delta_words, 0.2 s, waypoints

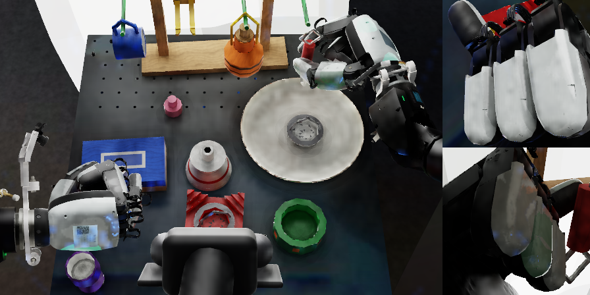R 115 714 553, -93 24 28, -29 1 -96, 11, tips 23 86 74, 26 53 79, 22 75 6, 41 72 -3, 58 70 -12. L -160 765 379, 20 73 65, 97 -4 -25, 43, tips 27 -105 79, 29 -40 86, 13 -78 8, 31 -76 -3, 47 -74 -13. Camera 859, -1 87 48, 100 1 0

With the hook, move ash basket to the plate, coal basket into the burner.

R left 2 down 1 away 2 tipaway 0 close 8t500501500i500500500 L left 1 down 8 away 1 tipaway 1 ccw 1 tipleft 1 close 3t500499500i500501500m500500500
